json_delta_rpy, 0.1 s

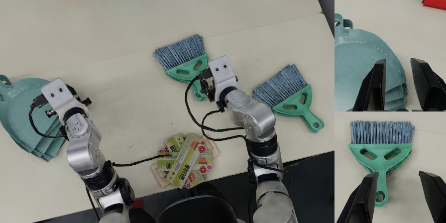R 385 -149 85, 75 13 -65, 19 -98 2, 48. L 413 223 142, 83 30 -47, 34 -94 0, 28. Camera 88 38 937, 26 -6 -96, -23 -97 0

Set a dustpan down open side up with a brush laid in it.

{"right": {"position": {"x": 1.7, "y": 5.3, "z": 0.2}, "rotation": {"roll": 0.3, "pitch": 1.6, "yaw": 0.3}, "grip": 0.57}, "left": {"position": {"x": 2.9, "y": 2.1, "z": 0.1}, "rotation": {"roll": -0.1, "pitch": 0.8, "yaw": 1.7}, "grip": 0.32}}
